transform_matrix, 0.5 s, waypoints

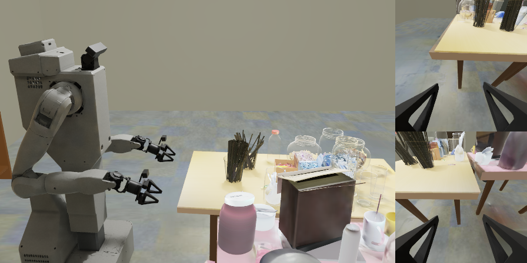R 452 -246 11, 94 1 -34, 1 -100 0, 89. L 446 240 -5, 93 0 -38, 1 -100 2, 89. Base. Camera 769 -1733 881, -8 94 -34, 100 9 0
right matrix: 0.337 0.009 0.942 0.452 0.004 -1.000 0.008 -0.246 0.942 0.001 -0.337 0.011; gripper: 0.089
left matrix: 0.379 0.006 0.925 0.446 0.022 -1.000 -0.003 0.240 0.925 0.021 -0.379 -0.005; gripper: 0.089
base: 0.000 0.000 0.000

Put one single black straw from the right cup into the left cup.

left matrix: 0.379 0.006 0.925 0.446 0.021 -1.000 -0.003 0.240 0.925 0.021 -0.379 -0.005
base: 0.025 0.000 0.000
